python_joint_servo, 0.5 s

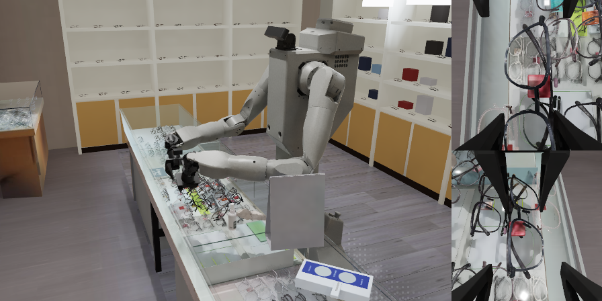R joints -26 -26 31 78 -1 -12 72, 608 -48 91, 0 82 -57, 100 0 0, 63. L joints 30 25 -38 -82 -19 26 75, 605 51 70, 1 -54 -84, -100 -1 -1, 44. Camera 990 1709 877, -31 -89 -34, -94 33 0
right.servo_j([-0.448, -0.448, 0.539, 1.355, -0.009, -0.203, 1.255])
right.gripper.move(0.063)
left.servo_j([0.521, 0.436, -0.662, -1.426, -0.332, 0.451, 1.315])
left.gripper.move(0.044)

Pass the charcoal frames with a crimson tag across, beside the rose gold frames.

left.servo_j([0.534, 0.417, -0.670, -1.409, -0.336, 0.452, 1.316])
left.gripper.move(0.040)
